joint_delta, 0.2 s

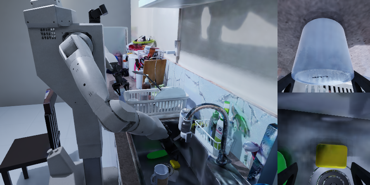R joints -39 -55 82 90 -91 -25 -30, 524 -284 67, 40 7 -92, 16 -99 -1, 78. L joints 45 95 -91 -142 -125 -32 3, 265 244 300, 26 -38 -89, 82 57 0, 82. Camera 168 -1190 826, 14 93 -34, 99 -15 0

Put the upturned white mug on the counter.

R498481481533490483476501 L487490499507492509505508
